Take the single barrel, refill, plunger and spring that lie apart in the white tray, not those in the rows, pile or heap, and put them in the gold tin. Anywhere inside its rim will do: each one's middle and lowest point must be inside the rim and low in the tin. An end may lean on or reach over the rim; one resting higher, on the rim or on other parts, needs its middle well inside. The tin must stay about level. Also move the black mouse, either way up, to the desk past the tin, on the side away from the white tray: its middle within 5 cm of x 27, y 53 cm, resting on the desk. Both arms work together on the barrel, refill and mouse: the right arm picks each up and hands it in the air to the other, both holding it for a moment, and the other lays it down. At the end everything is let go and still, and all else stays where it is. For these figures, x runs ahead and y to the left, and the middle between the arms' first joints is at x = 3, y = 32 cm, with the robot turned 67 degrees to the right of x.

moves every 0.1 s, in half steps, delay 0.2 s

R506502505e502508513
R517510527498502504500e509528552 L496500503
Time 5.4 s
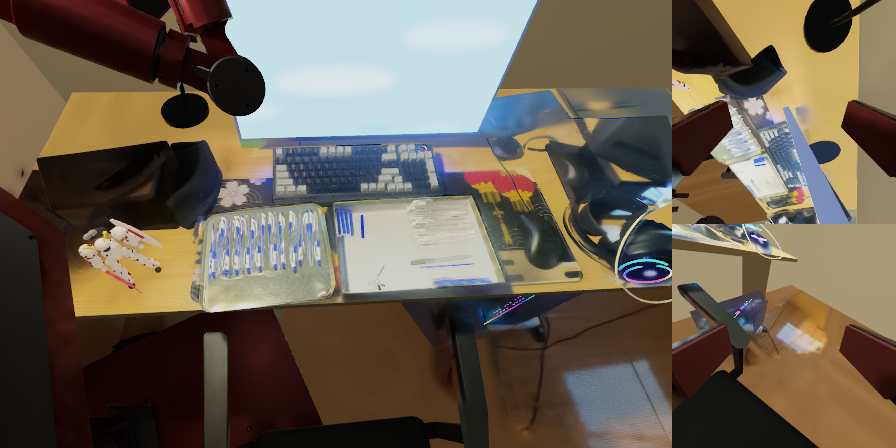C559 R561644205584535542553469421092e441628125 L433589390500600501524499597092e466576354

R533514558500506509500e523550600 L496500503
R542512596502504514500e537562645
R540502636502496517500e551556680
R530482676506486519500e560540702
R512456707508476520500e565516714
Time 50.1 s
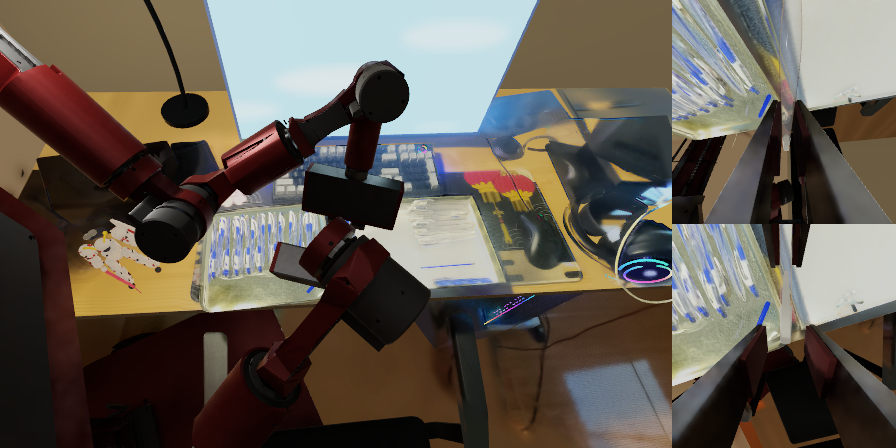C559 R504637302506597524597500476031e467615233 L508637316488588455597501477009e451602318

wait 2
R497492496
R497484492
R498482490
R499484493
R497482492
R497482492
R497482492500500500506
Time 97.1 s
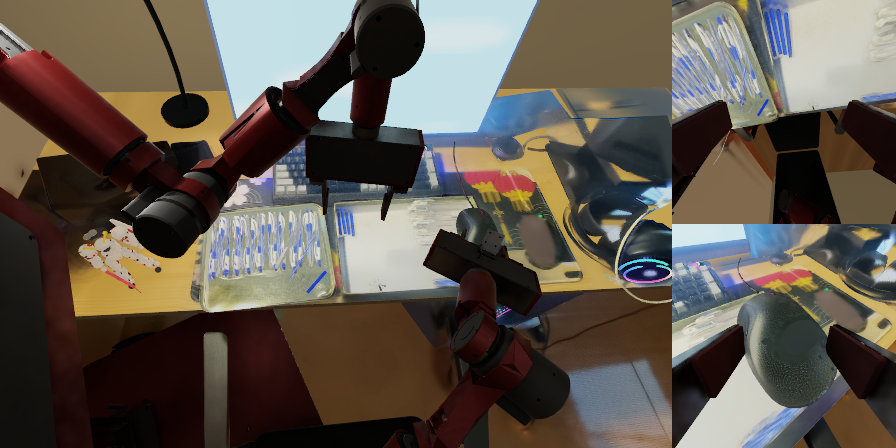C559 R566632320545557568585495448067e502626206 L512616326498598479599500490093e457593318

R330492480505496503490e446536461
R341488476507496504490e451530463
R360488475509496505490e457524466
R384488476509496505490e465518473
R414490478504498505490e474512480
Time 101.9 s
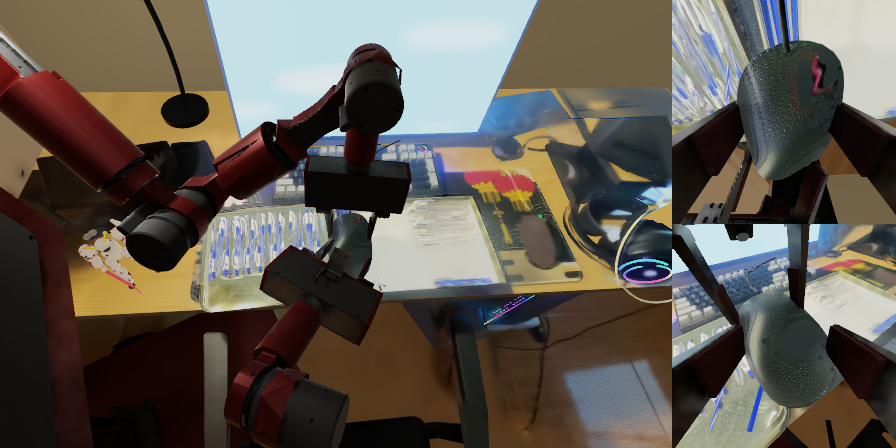C559 R511628312539553575588503452067e485637193 L512632323498598479600500493066e450602318

hold
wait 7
R499500502500500500526
R499500502500500500526
R500500500500500500515
hold
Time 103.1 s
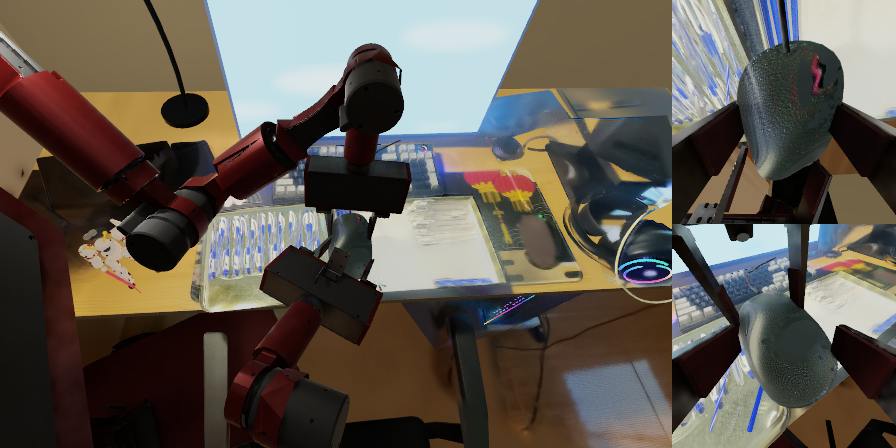C559 R511628312539553575588503452092e485637193 L512632323498598479600500493066e450602318

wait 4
R498494495
R495488488
R493486487
R493486487
R493484487
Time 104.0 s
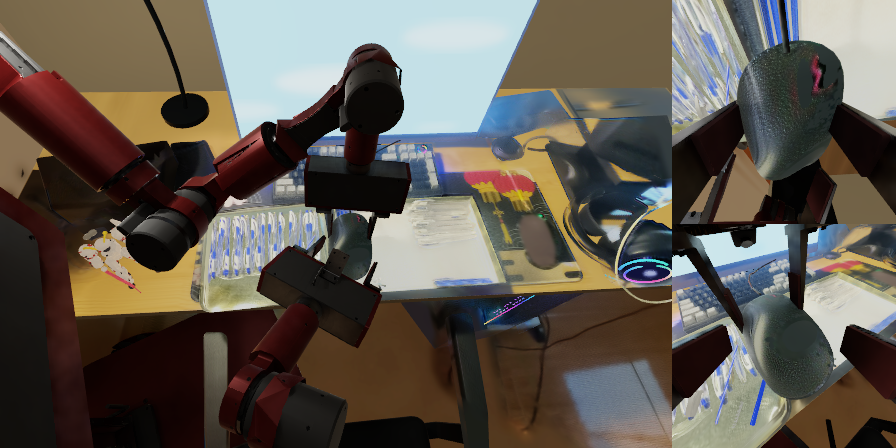C559 R510626310539553575588504452092e485637193 L512632323498598479600500493066e450602318

R495484488
R495486488
R493486487
R493484487
R493484487
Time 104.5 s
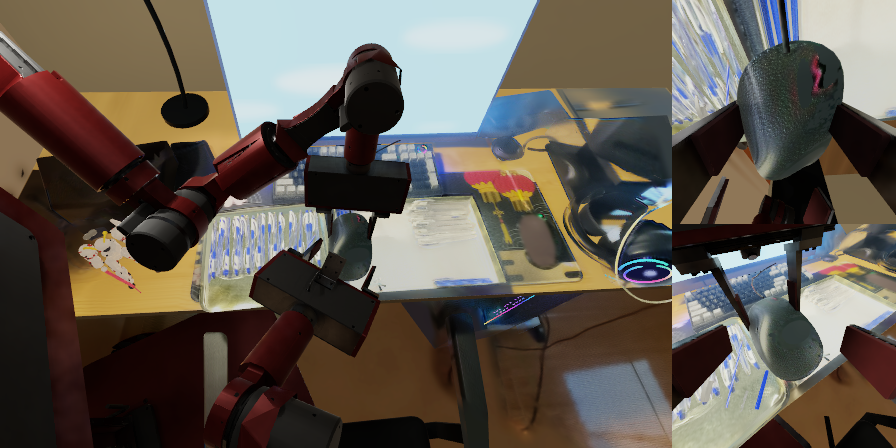C559 R508622307539553575587504452092e485637193 L512632323498598479600500493066e450602318

R495492493
hold
hold
hold
L501500503e500498500
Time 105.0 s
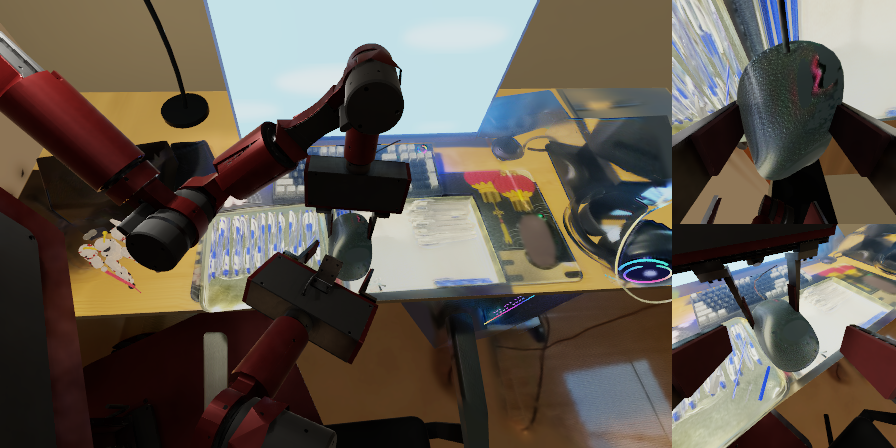C559 R507620305539553575588504452092e484637194 L512632323498598479600500493066e450602318

L502498505503504499490e501498498
L502494513508508497490e501498498
L501490521512510495490e501498498
L501486525513512493490e501498498
L502484530514516494490e502496496
L502480535519518494490e505494496
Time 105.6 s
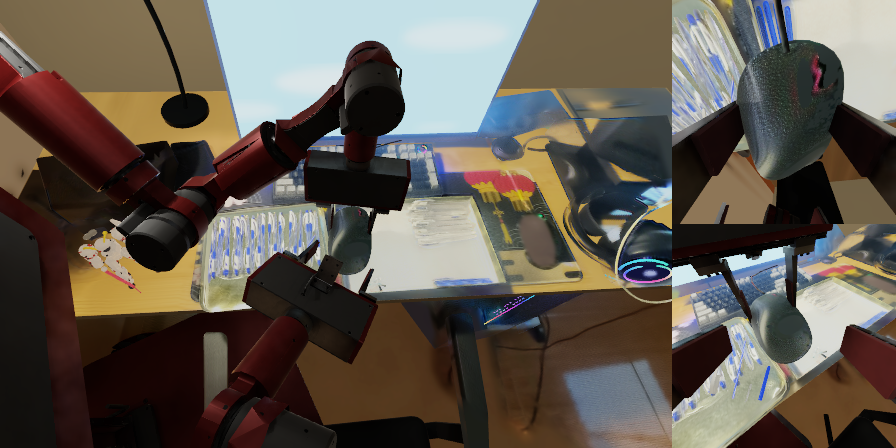C559 R507620305539553575588504452092e484637194 L512630328500599486599498486066e451602317

L500476538522520493490e503496495
L498470542523522494490e503494495
L497466546525524495490e505494496
L496460547526526498490e504492493
L490456549528526499490e504492493
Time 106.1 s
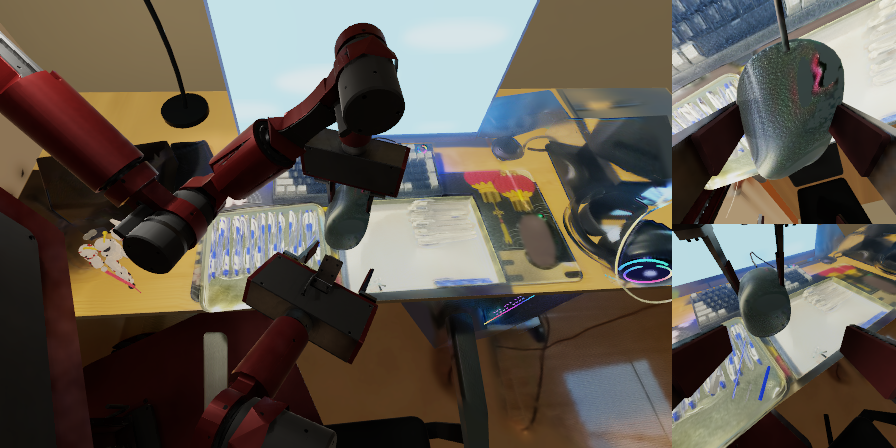C559 R507620305539553575588504452092e484637194 L512624338505600506594498465066e451601316

L487452547530524500490e504494493
L485446546530524502490e504492493
L481444546529526504490e504490493
L475442543528524508490e504492493
L471438539528522510490e504490493
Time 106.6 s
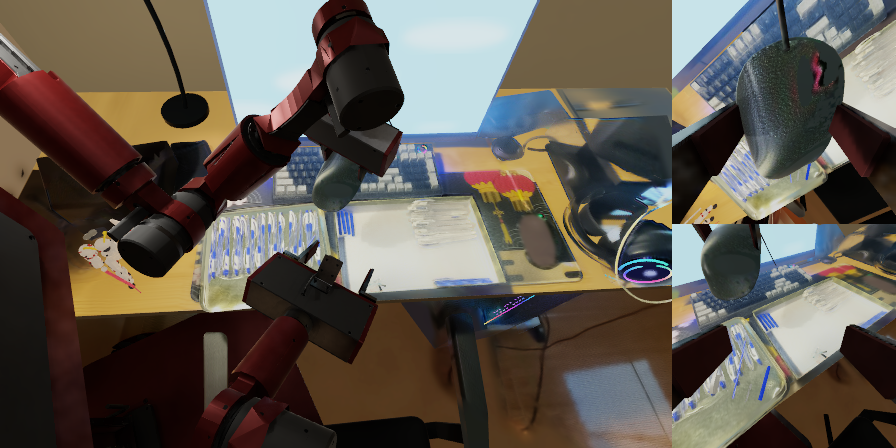C559 R507620305539553575588504452092e484637194 L508610351509595531581511443066e452599315

L468438535528520510490e504492493
L465440533528518512490e502494492
L460438529527518514490e503492490
L458438524524516515490e505492491
L456442520521514516490e504490493
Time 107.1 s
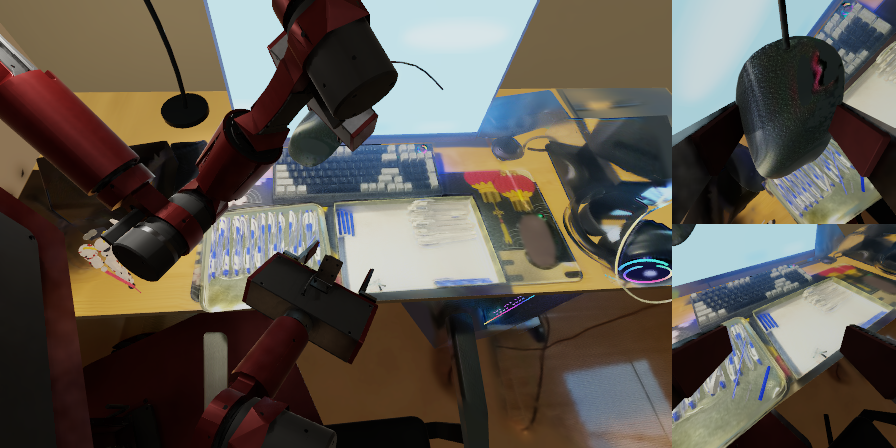C559 R507620305539553575588504452092e484637194 L499594360507584553566536434066e453597313

L453446516519512516490e504492493
L453450512518510518490e504492493
L452454509516508517490e504492493
L454458506514506516490e503492495
L456462502511506517490e503492495
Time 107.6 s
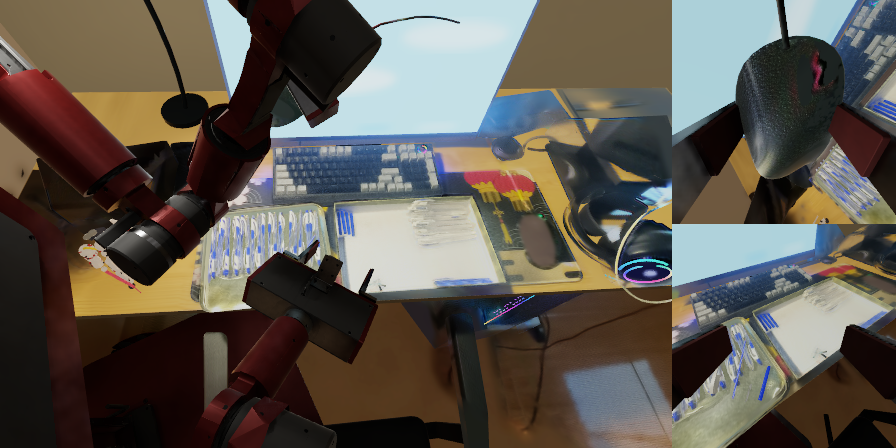C559 R507620305539553575588504452092e484637194 L487580364501574567550557435066e454595311

L459466501508506515490e503494495
L462472499507504513490e503494495
L467476499508502511490e500496496
L472482497504502509490e500496496
L479486498503502508490e502496496
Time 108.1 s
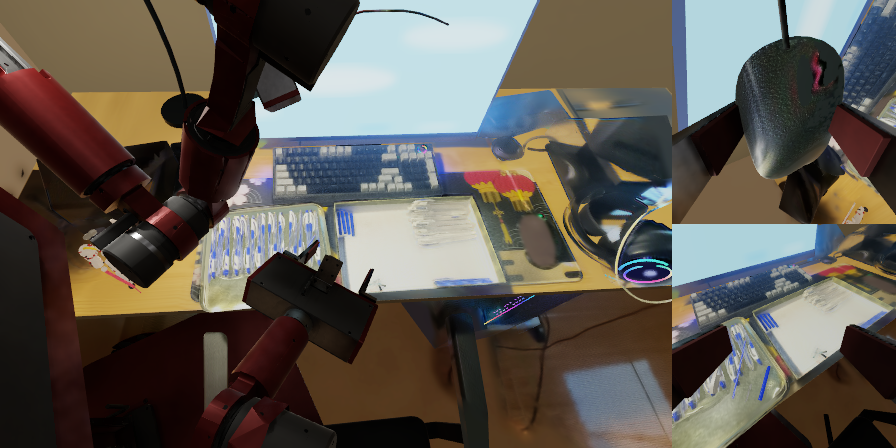C559 R507620305539553575588504452092e484637194 L476571364495568573538569439066e454594309

L485490499502500505490e501496498
L489494499e501498498
L496498500e500500500
hold
hold
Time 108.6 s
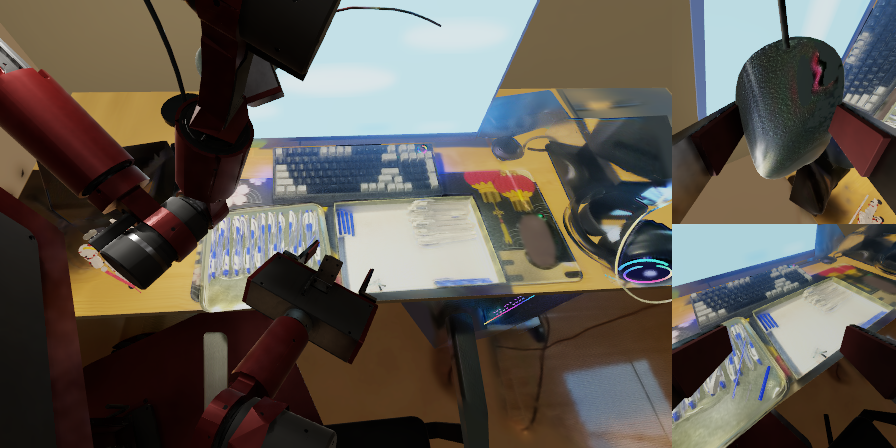C559 R507620305539553575588504452092e484637194 L473569364493567574535571439066e455593309

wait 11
L496502503499500502490e500502500
L487512511495498506490e497504501
L470526523489496512490e496506500
L451538533485494517490e493508501
L435548538478490520490e493510501
L419558539474488525490e493510501
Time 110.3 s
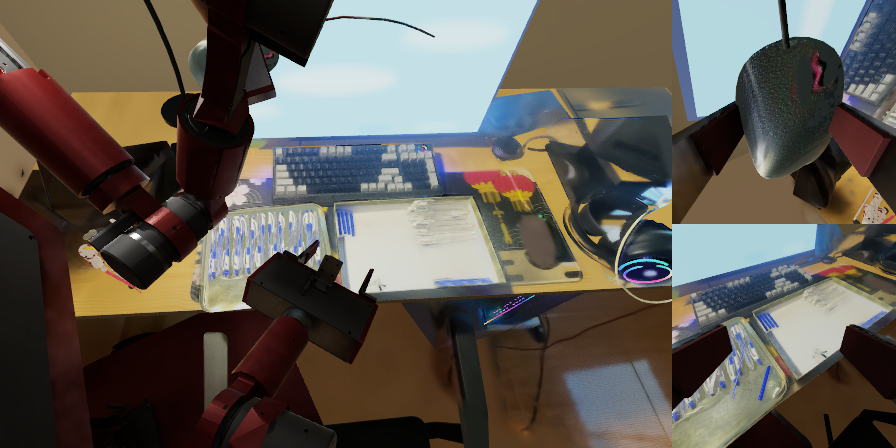C559 R507620305539553575588504452092e484637194 L467574368486571569531569434066e454594309

L401566534470488527490e489512499
L382572524465486529490e488512498
L367572510461484532490e486512497
L355570492457484532490e486512497
L347564473455482531490e485512494
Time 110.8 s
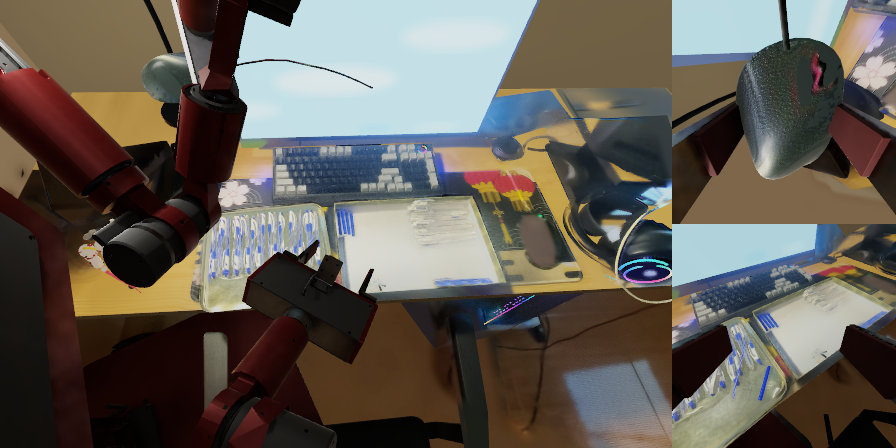C559 R507620305539553575588504452092e484637194 L438592376459581541522553418066e451597309

L347550452453482530490e484510492
L345538431451482529490e485508490
L351524414450480526490e485508490
L367506404451480524490e487506491
L381492395453480521490e488504489
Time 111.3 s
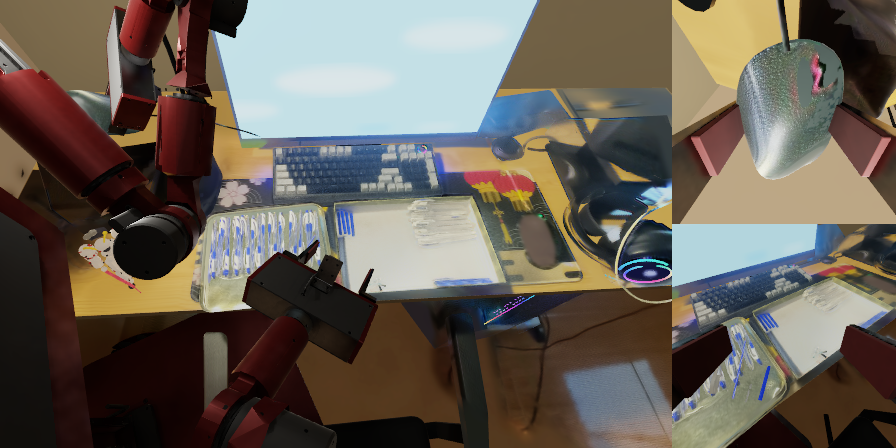C559 R507620305539553575588504452092e484637194 L398604361434575496526518405066e447599306

L400480394457480518490e488504489
L417474399460480516490e489502490
L435470408465482511490e491500491
L454470424471486508490e495500493
L470474444481490506490e495500493
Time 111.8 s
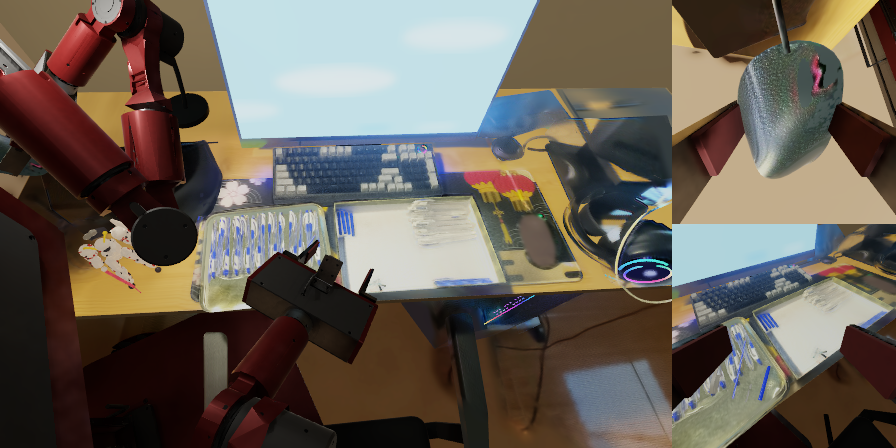C559 R507620305539553575588504452092e484637194 L372600335428555458541485410066e444600304

L484484469489494503490e497500496
L495494488e498500499
hold
hold
hold
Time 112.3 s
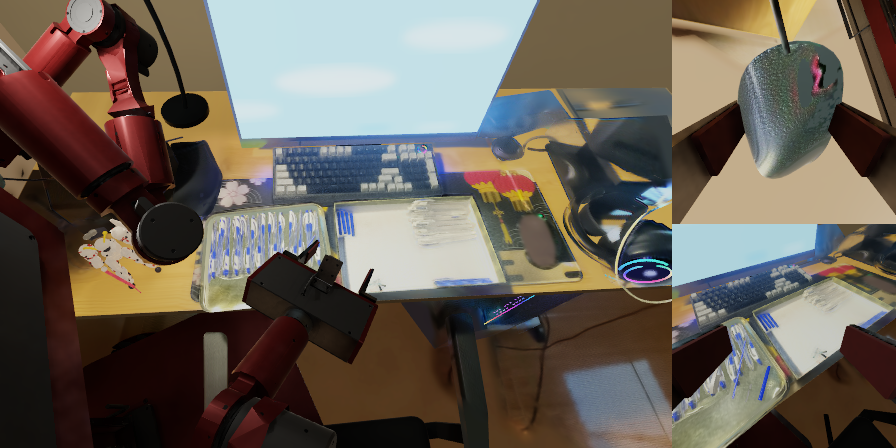C559 R507620305539553575588504452092e484637194 L368596327429548449546477414066e443600303

hold
L497502501e500500500
L494508499e499502502
L489514499497500496490e497506505
L484520501495500493490e498510512
L479528498493498492490e498512517
L474534493494496490490e496514516
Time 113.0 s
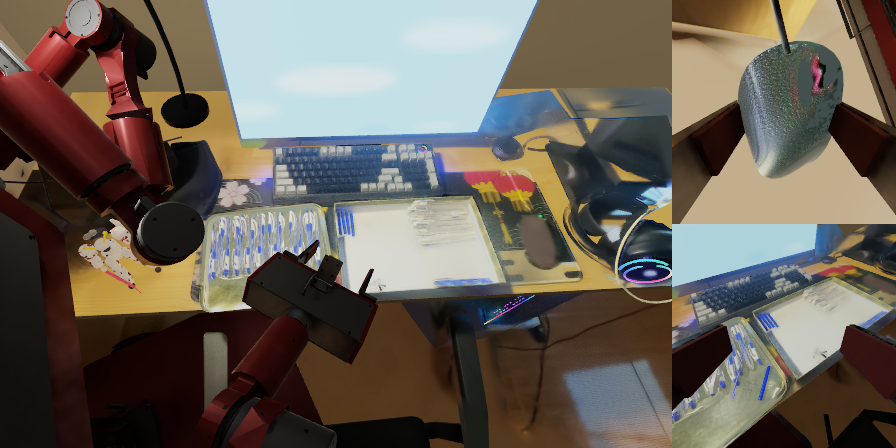C559 R507620305539553575588504452092e484637194 L366599327430549448545474415066e443601303

L471540492495496488490e495514518
L469544486493496487490e493516519
L469548482494494486490e493516521
L470550475498492483490e496516525
L471552469500490482490e495516527
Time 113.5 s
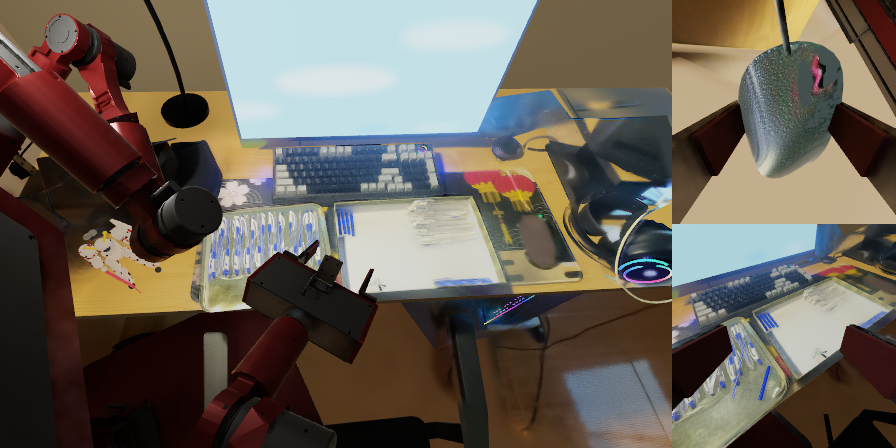C559 R507620305539553575588504452092e484637194 L358610323438553442545464418066e441605308

L475552467503490481490e497514528
L479554462505488482490e497514528
L484554460507486481490e499514529
L491552457509486482490e500512531
L497550458513486484490e503508529
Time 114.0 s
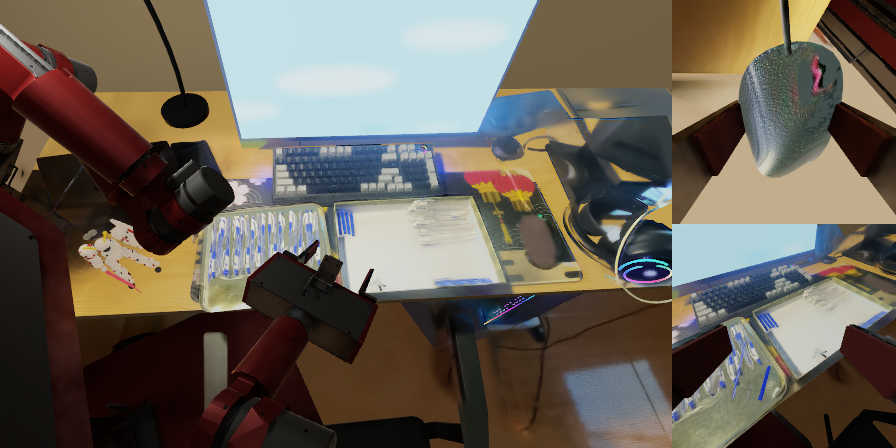C559 R507620305539553575588504452092e484637194 L352624314455565438546457422066e441609315

L502546461515486485490e502508530
L508544468518486487490e503508533
L512540468519486490490e504506531
L515536472520486492490e506504532
L515532476519486494490e503506533
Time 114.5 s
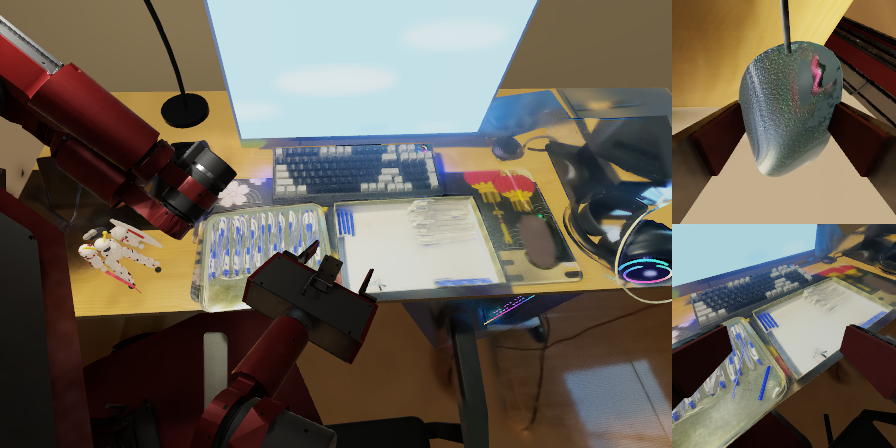C559 R507620305539553575588504452092e484637194 L353637304472578444550462422066e441611323

L516528481520486497490e502506530
L516524486519488498490e505502530
L514518489516490499490e504502527
L513514493513492500490e502502522
L509512496511494501490e502500517
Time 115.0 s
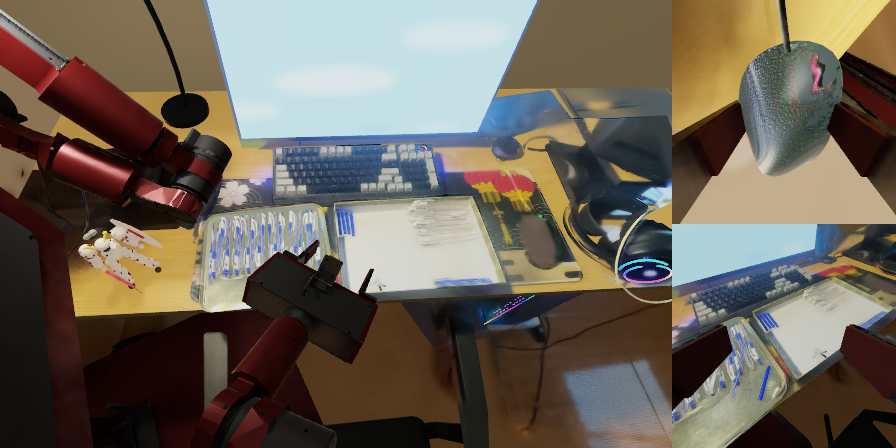C559 R507620305539553575588504452092e484637194 L357644299481588456558474423066e442612331

L506508497508494502490e502502514
L504504497e499502506
Le499502502
hold
hold
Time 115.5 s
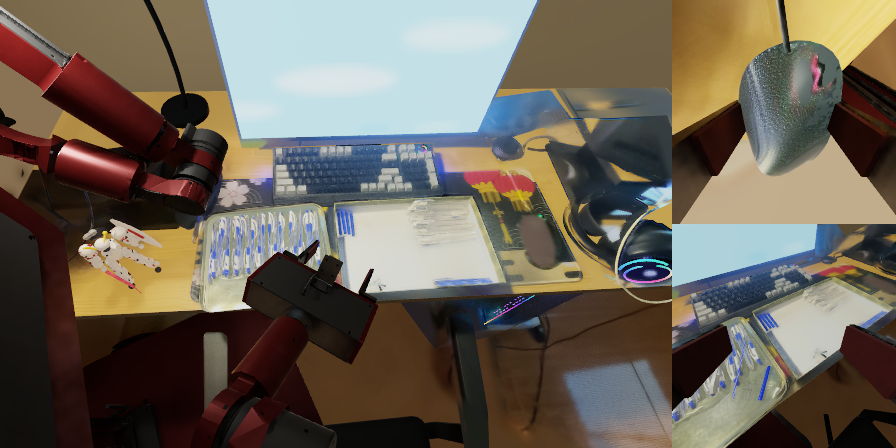C559 R507620305539553575588504452092e484637194 L359645298481590460561479424066e443612334

hold
hold
L503502511508504497490
L506506519518508496490
L505506521520510497490
L506504519520510497490e512478447
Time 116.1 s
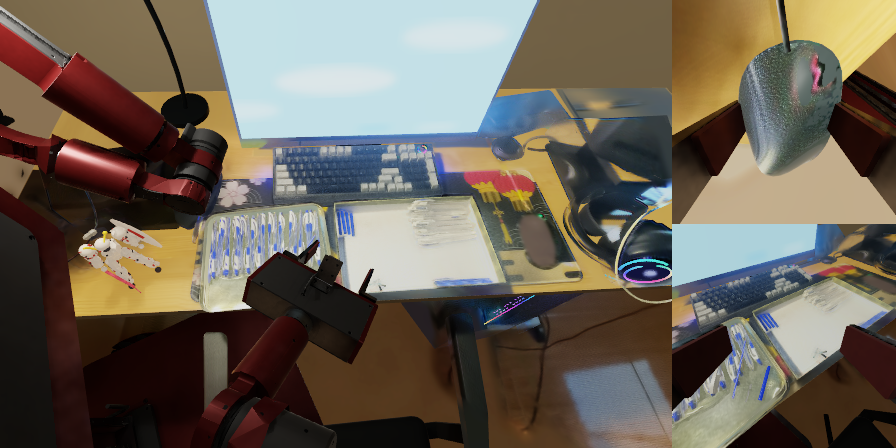C559 R507620305539553575588504452092e484637194 L360646301482593468559484421066e444611332

L507506522520508497490e514474442
L507504517520510497490
L505506516518510496490
L504506513515508497490
L503506511509504500490
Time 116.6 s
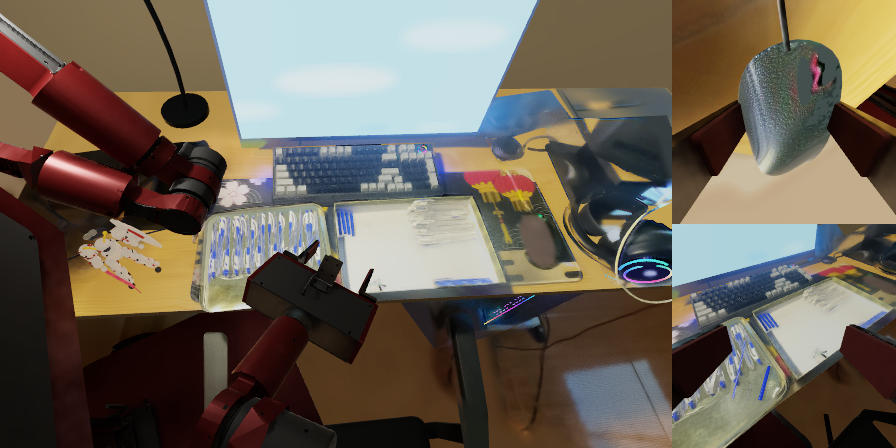C559 R507620305539553575588504452092e484637194 L361648307483598487551497414066e446607322

L502506510e513484498
L503506508e511486497
L503506506
L503508508
L503508508
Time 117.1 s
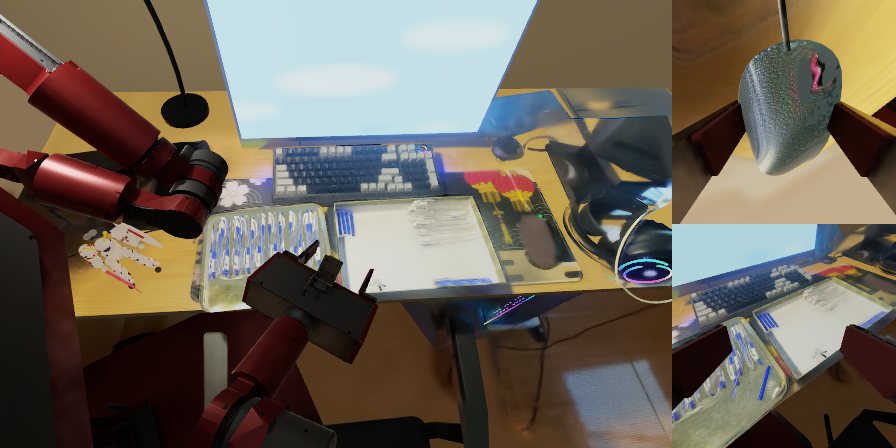C559 R507620305539553575588504452092e484637194 L361649308482598490549500413066e448605320

L502504505
Le504494493
L500500500500500500528e502494492
L500500500500500500528
L500500500500500500518
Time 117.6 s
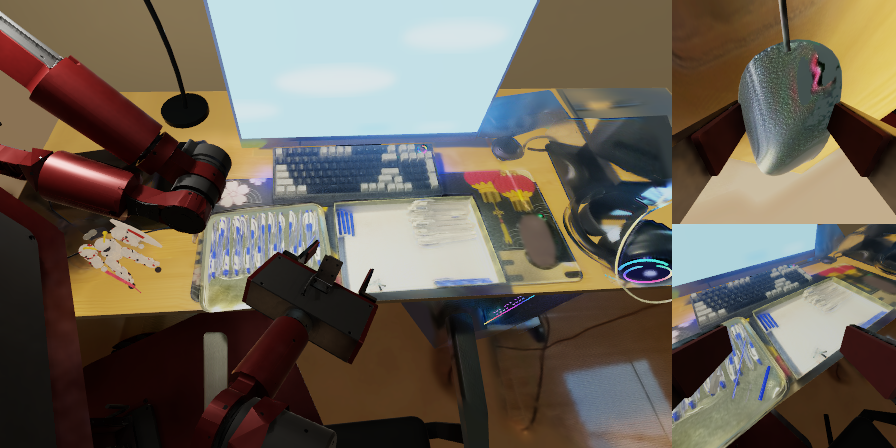C559 R507620305539553575588504452092e484637194 L362650310482598491549501413075e449604321

hold
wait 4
L495492497496500507500
L488484492492500512500
L490484493491498513500
L488484494492500516500e538454522
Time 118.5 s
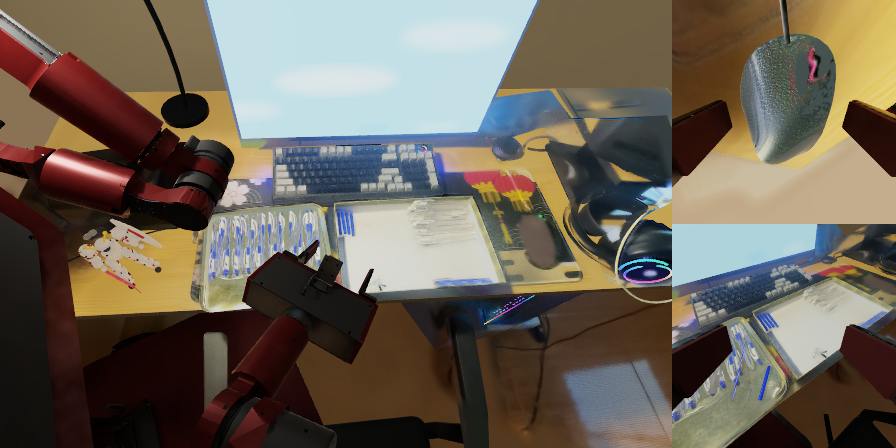C559 R507620305539553575588504452092e484637194 L361649308478597487549500413093e452600323

L489482494493500514500e542444515
L490482493493500514500
L488482494492500516500
L491484495491500513500e530450525
L496492498496500507500e520464501
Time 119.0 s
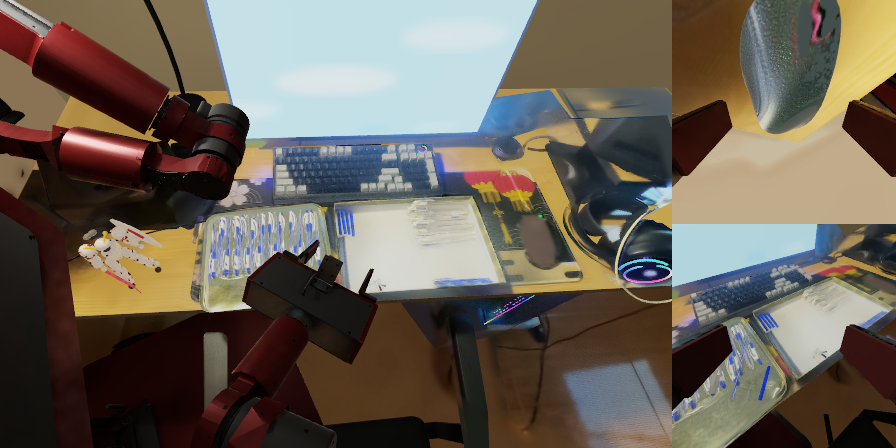C559 R507620305539553575588504452092e484637194 L357643307464591480549501413093e459591330

hold
hold
hold
hold
hold
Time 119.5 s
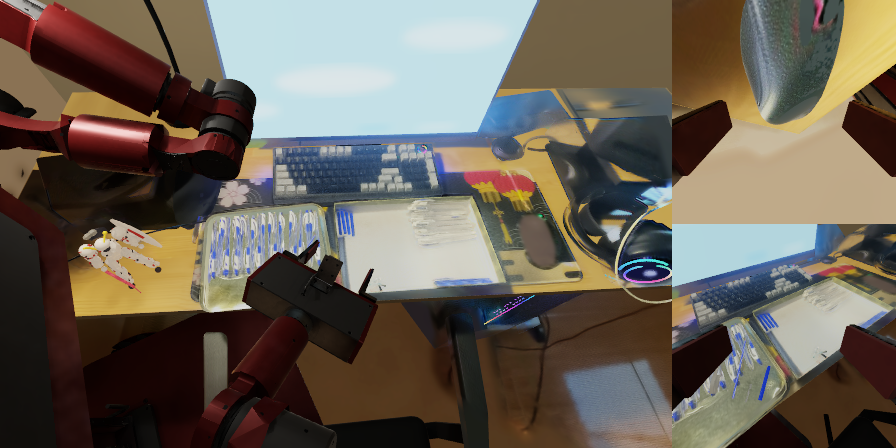C559 R507620305539553575588504452092e484637194 L357643307461590479549501413093e462586333

hold
hold
hold
hold
hold
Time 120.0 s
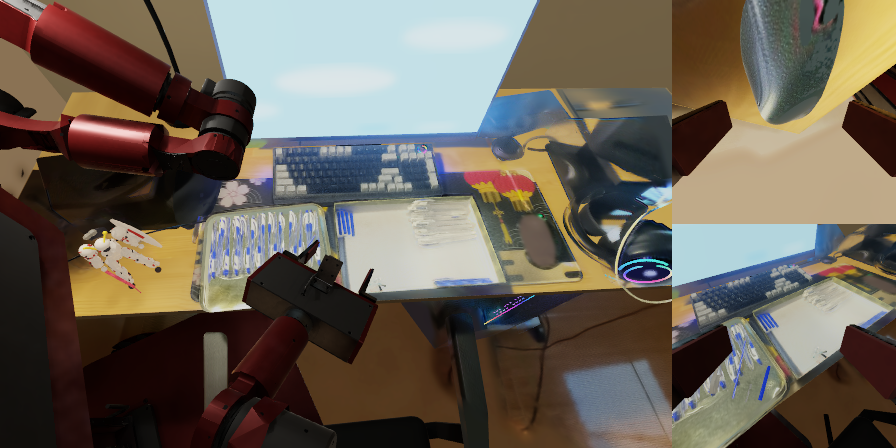C559 R507620305539553575588504452092e484637194 L357643307461590479549501413093e462586333

hold
hold
hold
hold
hold
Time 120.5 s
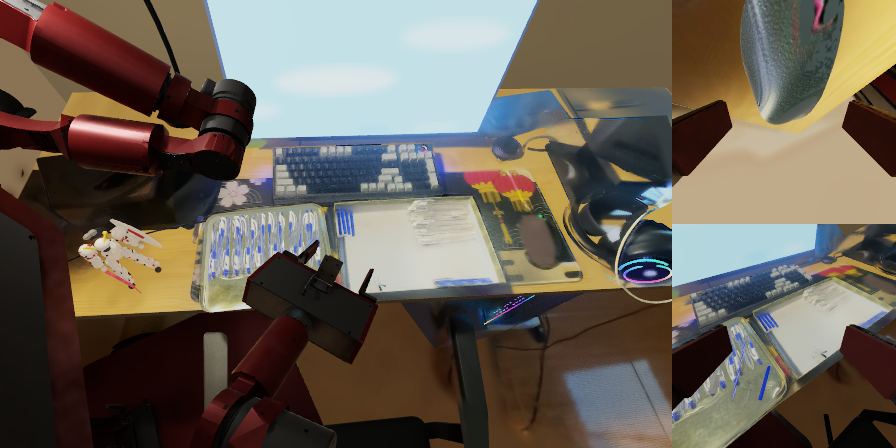C559 R507620305539553575588504452092e484637194 L357643307461590479549501413093e462586333

done
